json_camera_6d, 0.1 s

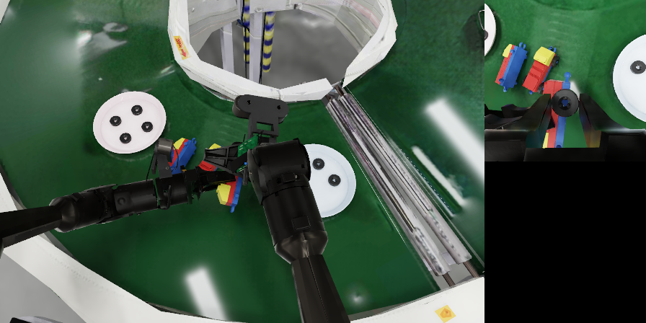R 9 -3 631, -14 -4 99, 98 14 15, 27. L -22 32 667, 95 -18 24, -18 29 94, 31. Camera 748, -1 -43 -90
{"right": {"position": [0.009, -0.003, 0.631], "rotation": [0.141, -0.990, -0.022, 0.980, 0.136, 0.147], "gripper": 0.027}, "left": {"position": [-0.022, 0.032, 0.667], "rotation": [0.240, 0.939, -0.249, -0.177, 0.294, 0.939], "gripper": 0.031}}

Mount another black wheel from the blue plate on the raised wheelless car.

{"right": {"position": [0.008, -0.013, 0.630], "rotation": [0.137, -0.990, -0.035, 0.982, 0.131, 0.140], "gripper": 0.000}, "left": {"position": [-0.022, 0.033, 0.667], "rotation": [0.239, 0.939, -0.248, -0.177, 0.294, 0.939], "gripper": 0.000}}
